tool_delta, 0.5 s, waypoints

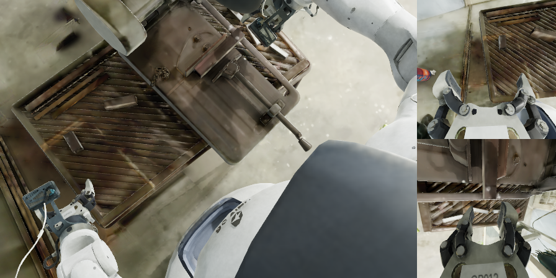R 120 1004 541, -56 82 -10, -66 -38 65, 53. L -351 987 88, -45 59 67, 84 3 54, 126. Camera 1112, 0 98 22, 100 0 0

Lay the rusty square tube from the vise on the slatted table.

R521507545522499512499
